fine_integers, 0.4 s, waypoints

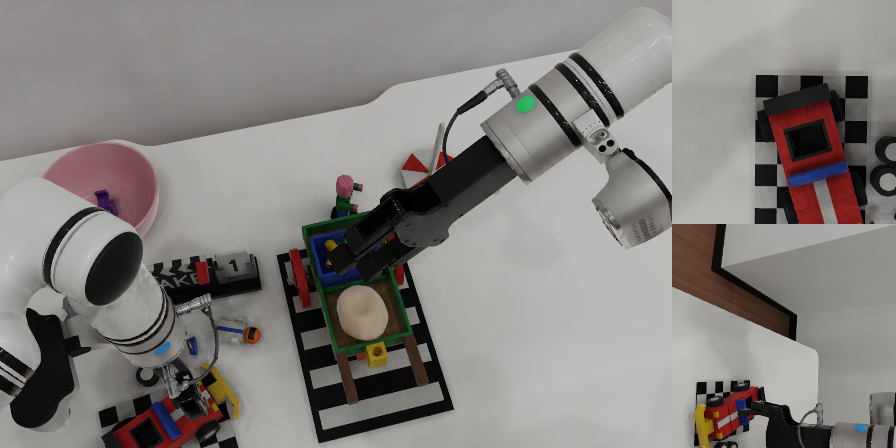R 329 -9 304, -19 84 -51, -10 50 86, 42. L 337 169 90, 1 -4 -100, 99 12 1, 59. Camera 111 68 804, 45 -11 -89, -25 -97 0
32873,-859,30366,2816,-26200,-14897,4217,33691,16884,9040,20651,23249,-335,5860

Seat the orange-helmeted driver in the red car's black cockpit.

32749,-1357,30948,2819,-26170,-14895,4203,38416,11569,9795,24966,17311,-515,5995
